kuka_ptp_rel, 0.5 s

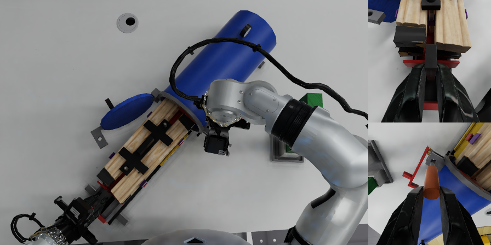R joints -112 -47 103 4 18 -22 74, 276 -61 185, 5 -1 -100, 23 97 0, 17. L joints 56 35 34 -48 -24 26 -54, 133 186 109, 58 -53 -61, -67 -74 0, 10. Camera 123 12 839, 23 -1 -97, -4 -100 0

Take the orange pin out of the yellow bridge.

R: PTP_REL {A1 -2.19, A2 0.45, A3 3.12, A4 0.38, A5 1.21, A6 -1.02, A7 -1.84}
R: GRIP(1.5)
L: PTP_REL {A1 -12.22, A2 2.71, A3 -12.88, A4 -1.79, A5 -0.79, A6 7.74, A7 11.91}
L: GRIP(3.7)
